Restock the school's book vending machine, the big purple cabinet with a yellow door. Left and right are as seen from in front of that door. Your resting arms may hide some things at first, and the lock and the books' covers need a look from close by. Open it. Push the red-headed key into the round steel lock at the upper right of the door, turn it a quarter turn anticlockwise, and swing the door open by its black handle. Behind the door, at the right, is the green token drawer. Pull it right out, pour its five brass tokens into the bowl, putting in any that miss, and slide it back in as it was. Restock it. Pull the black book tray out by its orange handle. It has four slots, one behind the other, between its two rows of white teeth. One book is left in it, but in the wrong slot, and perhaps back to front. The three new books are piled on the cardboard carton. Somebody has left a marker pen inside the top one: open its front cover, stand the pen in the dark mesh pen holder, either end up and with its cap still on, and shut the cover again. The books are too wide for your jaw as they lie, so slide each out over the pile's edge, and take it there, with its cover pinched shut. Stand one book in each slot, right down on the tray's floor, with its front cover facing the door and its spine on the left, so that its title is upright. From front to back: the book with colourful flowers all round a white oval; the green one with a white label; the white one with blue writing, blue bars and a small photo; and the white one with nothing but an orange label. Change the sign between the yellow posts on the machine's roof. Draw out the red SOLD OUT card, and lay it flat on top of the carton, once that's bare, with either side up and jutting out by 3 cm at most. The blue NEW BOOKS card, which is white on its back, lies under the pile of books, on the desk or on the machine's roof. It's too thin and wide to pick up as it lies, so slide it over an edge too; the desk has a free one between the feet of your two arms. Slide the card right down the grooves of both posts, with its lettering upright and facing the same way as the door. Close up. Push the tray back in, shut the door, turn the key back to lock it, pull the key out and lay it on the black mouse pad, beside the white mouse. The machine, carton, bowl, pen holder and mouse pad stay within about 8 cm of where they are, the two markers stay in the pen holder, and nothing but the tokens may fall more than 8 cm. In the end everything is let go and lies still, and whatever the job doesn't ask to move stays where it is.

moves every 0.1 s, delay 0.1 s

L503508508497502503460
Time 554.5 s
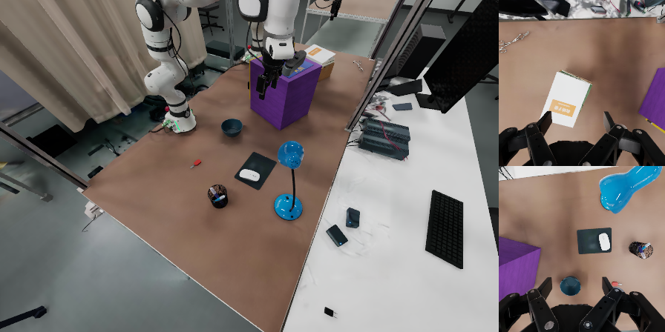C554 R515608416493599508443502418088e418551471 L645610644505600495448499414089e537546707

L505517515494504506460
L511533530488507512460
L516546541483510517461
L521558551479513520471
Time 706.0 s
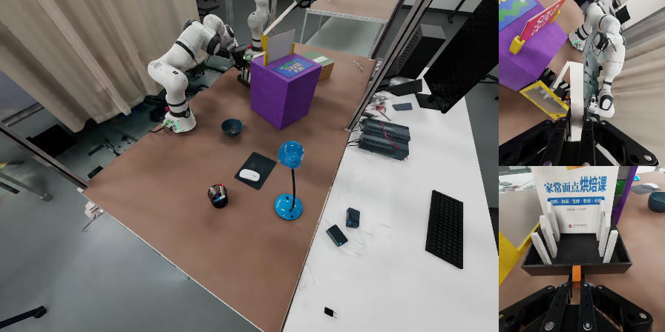C554 R490691625544570444421500439015e429603556 L560582609423563495439428533020e539548699

R501501503 L458470458489526466490
R501501503 L460476455487525466490
R501501503 L463485455486524466490
R501501503 L466492457485524467490
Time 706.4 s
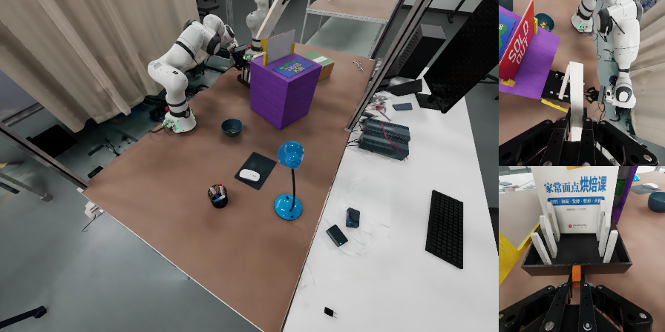C554 R490691625544570444421500439015e429603556 L542574595450587504429457556020e533548694

R501501503 L477503465486521470490
R501501503 L485510474487518474490
R501501503 L496522485493513479490
R501501503 L502532493498510483490
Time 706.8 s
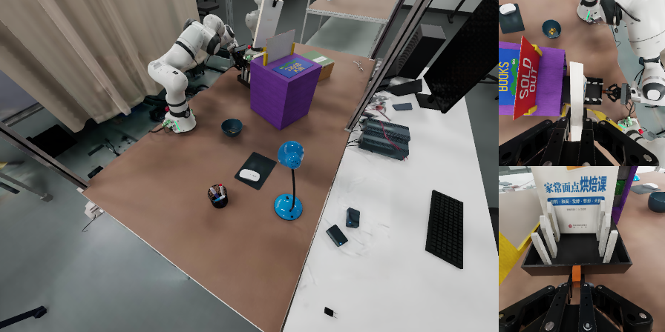C554 R490691625544570444421500439015e429603556 L530575583474597498433483572020e527547692

R501501503 L506541498504507487490
R501501503 L506545498507505489490
R501501503 L506545497509504491490
R501501503 L505545494510502492490
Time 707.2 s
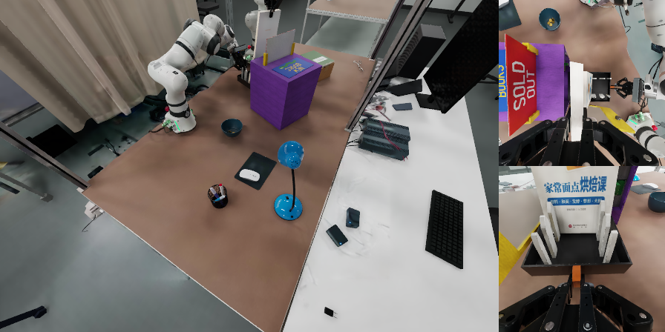C554 R490691625544570444421500439015e429603556 L526588579487599501437491577020e524547692

R501501503 L504544491510501493490
R501501503 L503543489510501493490
R501501503 L503542489510501494490
R501501503 L503540489510501494490
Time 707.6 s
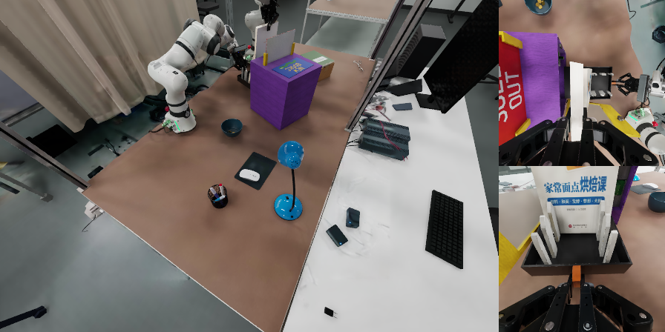C554 R490691625544570444421500439015e429603556 L524603577493599512437486577020e525549686

R501501503 L505530491508500495490
R501501503 L507520492506500495490
R501501503 L510506495504500496490
R501501503 L513496497502501497490
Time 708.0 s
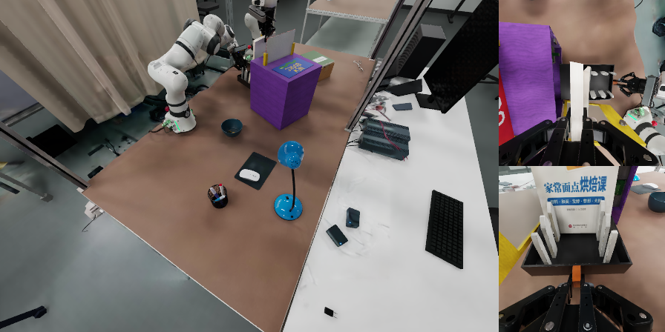C554 R490691625544570444421500439015e429603556 L521616575496598520437482575020e527553679

R501501503 L514490499
R501501503 L515488501
R501501503 L515488502
R501501503 L515489502
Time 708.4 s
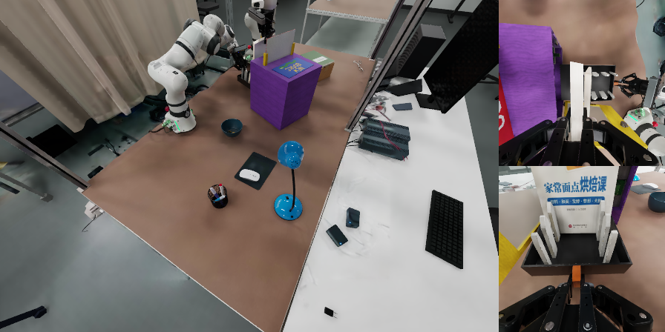C554 R490691625544570444421500439015e429603556 L521617573496598520437482575020e527554678

R501501503 L512491504
R501501503 L509494504
R501501503 L505497503
R501501503 L502500502
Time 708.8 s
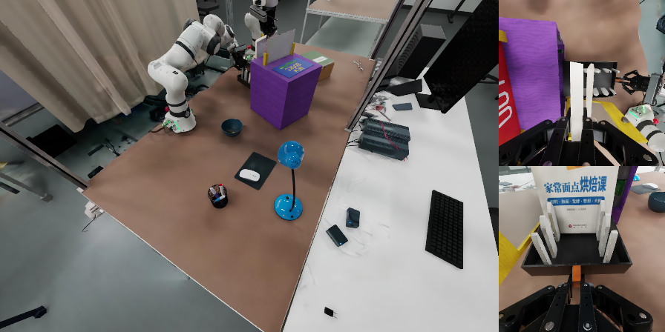C554 R490691625544570444421500439015e429603556 L524614574499598520436484575020e528554677

R501501503
R501501503
R501501503
R501501503
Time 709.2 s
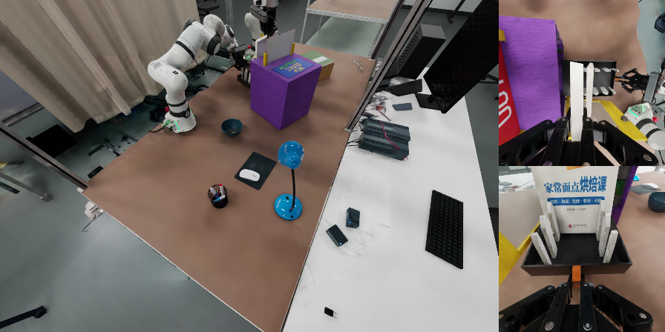C554 R490691625544570444421500439015e429603556 L524614574498598521437482576020e528554677

R501501503
R501501503
R501501503 L500506502
R501501503 L499513504
R501501503 L498521505499499499490
R501501503 L498527506
R501501503 L498529505497499499490
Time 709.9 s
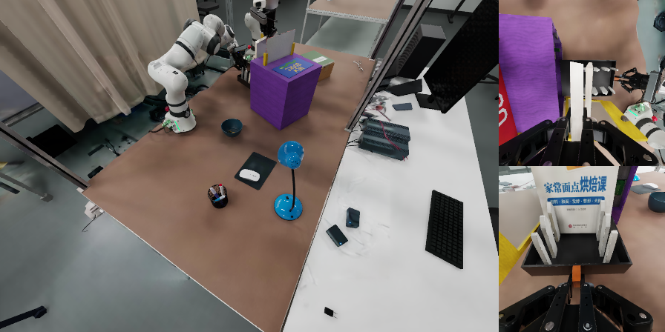C554 R490691625544570444421500439015e429603556 L524617574498597523437481576020e528554677

R501501503 L498528507497499499490
R501501503 L497526509496499499490
R501501503 L497525510496499499490
R501501503 L496525510496499499490
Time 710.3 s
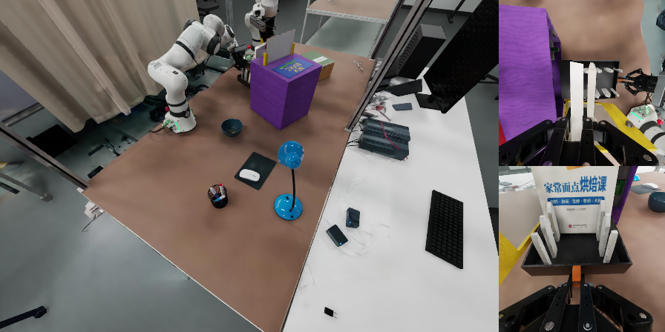C554 R490691625544570444421500439015e429603556 L524625575499597523438482576020e528554678

R501501503 L496525510496499499490
R501501503 L493521506497498499490
R501501503 L491517503497498500490
R501501503 L490514500496498500490
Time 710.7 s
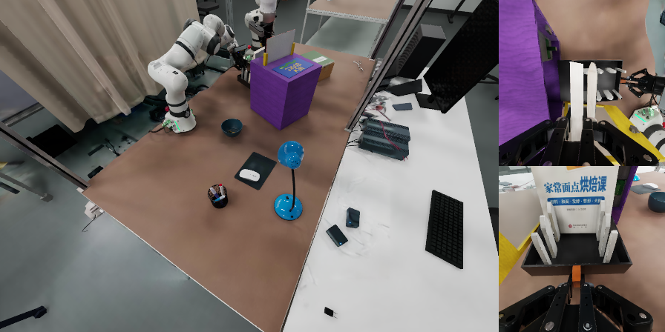C554 R490691625544570444421500439015e429603556 L522631576500598522438483577020e527553680

R501501503 L490513499496497500490
R501501503 L493513502495497501490
R501501503 L497513506494497502490
R501501503 L500513510493496503490
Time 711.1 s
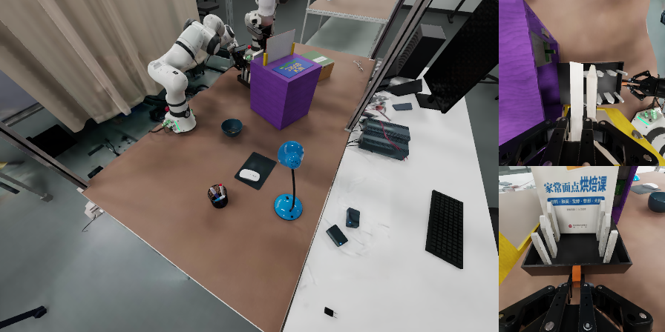C554 R490691625544570444421500439015e429603556 L520635575500598521439483578020e527553680

R501501503 L503512512493497503490
R501501503 L505510514493497503490
R501501503 L506509514494498503490
R501501503 L505508513494498503490
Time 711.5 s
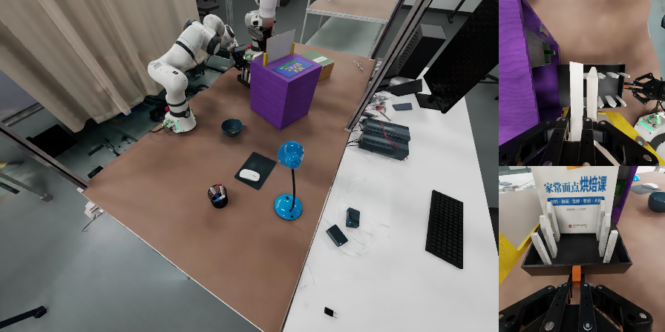C554 R490691625544570444421500439015e429603556 L521638577497598517439485578020e527551683

R501501503 L506509513494498502490
R501501503 L506512514494498502490
R501501503 L507514514494498502490
R501501503 L509516515495498502490
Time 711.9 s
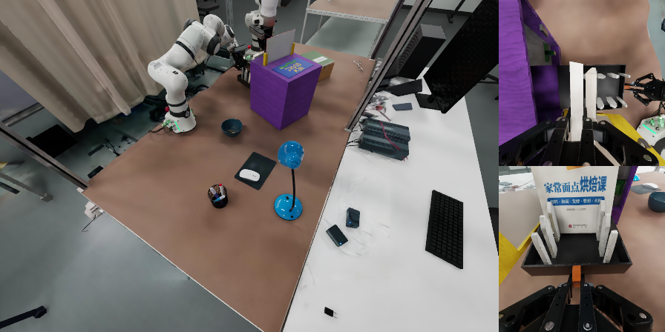C554 R490691625544570444421500439015e429603556 L521638578495599513439486578020e525549687

R501501503 L510518516496498502490
R501501503 L509518515497498502490
R501501503 L508518514498498501490
R501501503 L508518513
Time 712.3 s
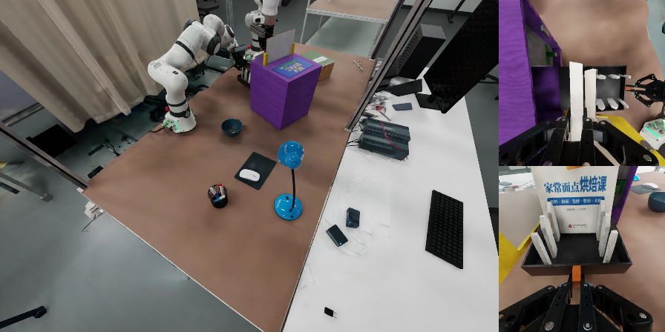C554 R490691625544570444421500439015e429603556 L522638579493599510439488579020e524548690

R501501503 L507518513
R501501503 L507518513
R501501503 L507518513
R501501503 L506518513
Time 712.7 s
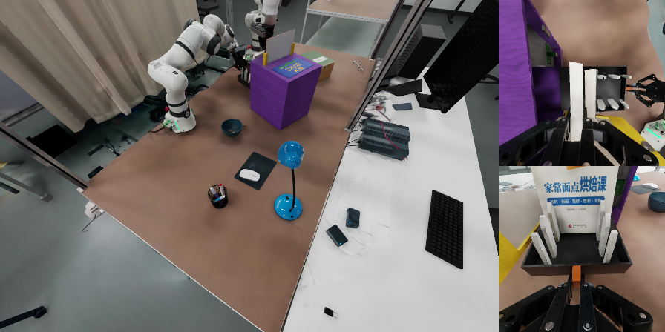C554 R490691625544570444421500439015e429603556 L523638579493599509439489578020e524547691

R501501503 L504518512
R501501503 L502518512
R501501503 L501518511503499500490
R501501503 L501518511504499500490
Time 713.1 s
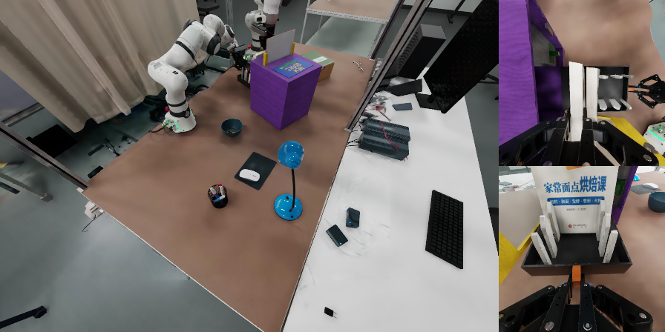C554 R490691625544570444421500439015e429603556 L524638579493600506438491578020e523547693

R501501503 L500518511504500500490
R501501503 L500518511504500500490
R501501503 L500518511504500500490
R501501503 L500518511504500501490
R501501503 L500518511504500501490
R501501503 L500518510505500501490
R501501503 L500518510505500500490
R501501503 L500500500500500500490
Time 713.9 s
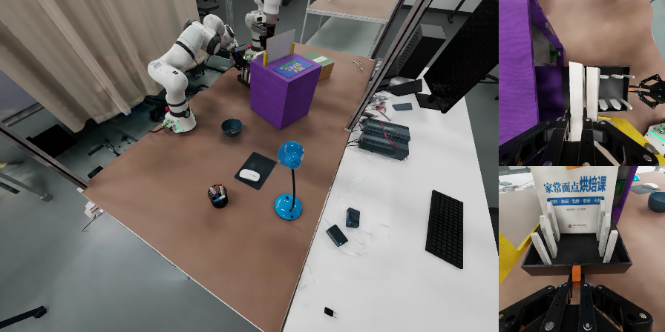C554 R490691625544570444421500439015e429603556 L524638579493600505438492578020e522546694

R501501503
R501501503
R501501503
R501501503 L497495497
R501501503 L496492495
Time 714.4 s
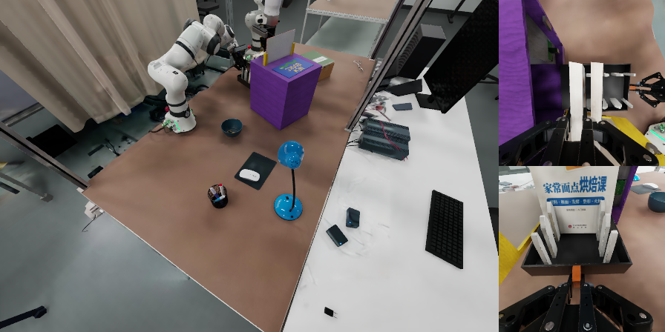C554 R490691625544570444421500439015e429603556 L525640581493600506438491578020e522546694

R501501503 L496491495
R501501503 L497483494
R501501503 L497476494
R501501503 L499469494
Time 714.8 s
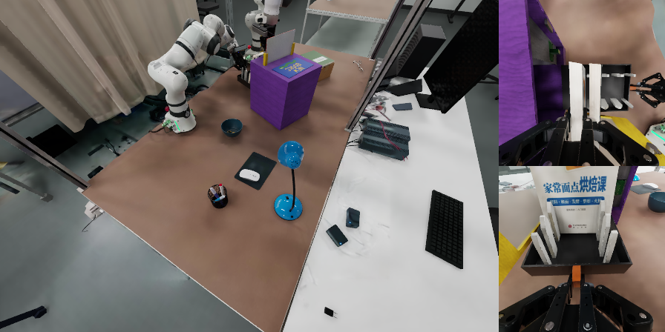C554 R490691625544570444421500439015e429603556 L525639580493600505438492578020e522546694

R501501503 L500465495
R501501503 L501463496
R501501504 L502463496
R501501504 L503464496
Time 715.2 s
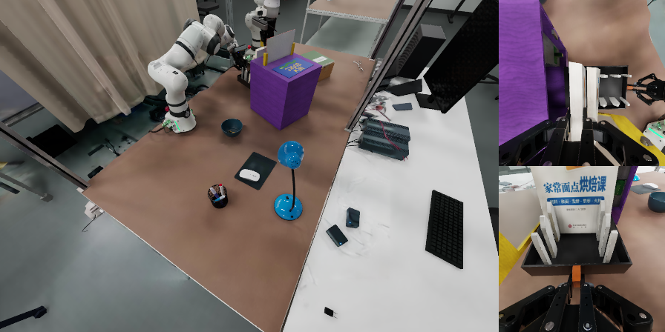C554 R490691625544570444421500439015e429603556 L525630579494600504439493579020e522546695

R501501504 L504465496
R501501504 L505466496
R501501504 L505466496
R501501504 L506467497
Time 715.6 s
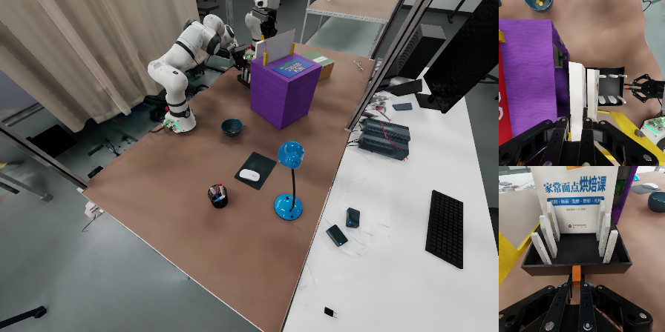C554 R490691625544570444421500439015e429603556 L525621577494600503439494579020e522546695

R501501504 L507468497503499501490
R501501504 L507473497503499501490
R501501504 L507478496503499501490
R501501504 L507488496504499501490
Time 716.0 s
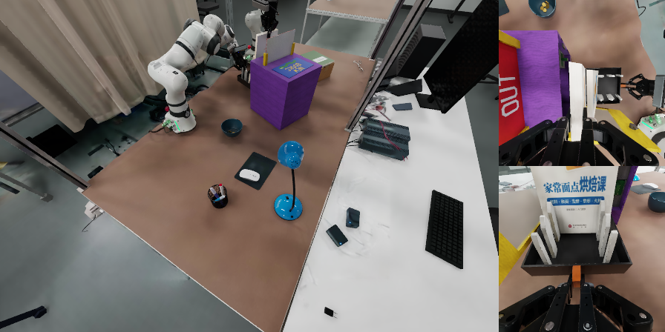C554 R490691625544570444421500439015e429603556 L525610577494600502439494579020e522546695

R501501504 L507495496504498501490
R501501504 L506501496504498501490
R501501504 L506503497504498501490
R501501504 L505503498504498500490
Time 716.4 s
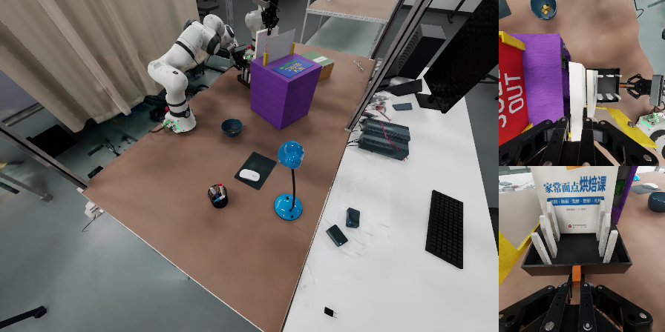C554 R490691625544570444421500439015e429603556 L526607577493600502439494579020e522546694

R501501504 L505502498503498500490
R501501504 L504501498
R501501504 L502500497
R501501504
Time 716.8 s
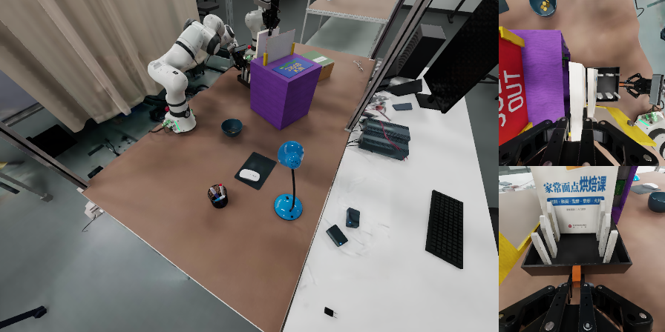C554 R490691625544570444421500439015e429603556 L527608576493600504438492578020e523547692

R501501504
R501501504 L498500501
R501501504 L497500501
R501501504 L498500501
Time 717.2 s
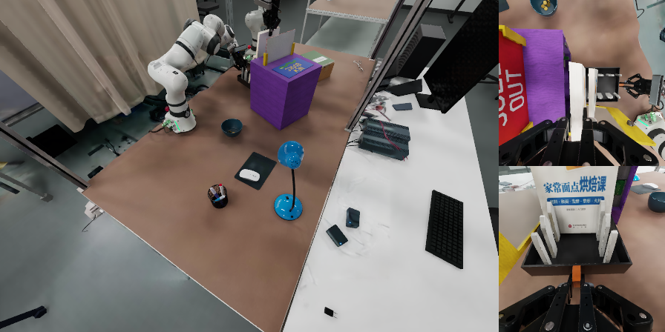C554 R490691625544570444421500439015e429603556 L527608576492600505438491578020e524547691

R501501504 L499500502
R501501504
R501501504
R501501504
R501501504
R501501504 L499505500503500499490
R501501504 L498509499506500499490
